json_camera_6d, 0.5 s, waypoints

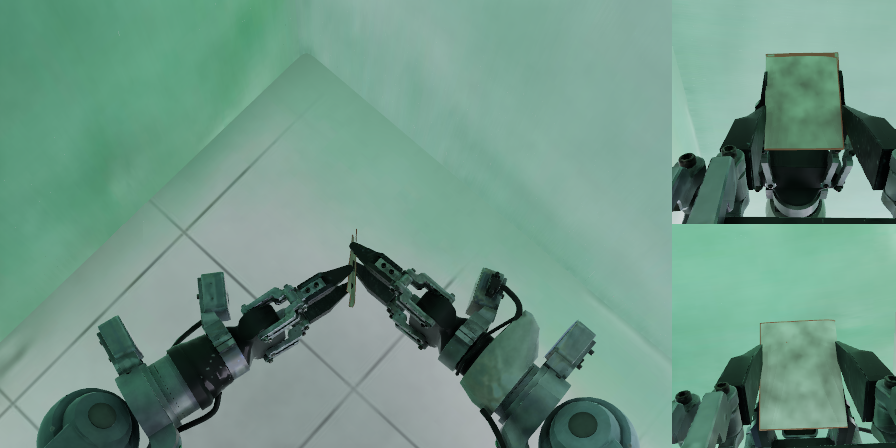R 23 37 982, -75 -60 26, -1 40 92, 49. L 7 59 972, 83 -51 22, 0 -41 -91, 49. Camera 1192, 0 -27 -96
{"right": {"position": [0.023, 0.037, 0.982], "rotation": [0.657, -0.689, 0.305, -0.006, 0.400, 0.916], "gripper": 0.049}, "left": {"position": [0.007, 0.059, 0.972], "rotation": [-0.553, -0.762, 0.337, 0.001, -0.405, -0.914], "gripper": 0.049}}

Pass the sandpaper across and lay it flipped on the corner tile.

{"right": {"position": [0.023, 0.037, 0.982], "rotation": [0.659, -0.688, 0.304, -0.006, 0.399, 0.917], "gripper": 0.006}, "left": {"position": [0.007, 0.059, 0.972], "rotation": [-0.553, -0.762, 0.337, 0.002, -0.406, -0.914], "gripper": 0.015}}
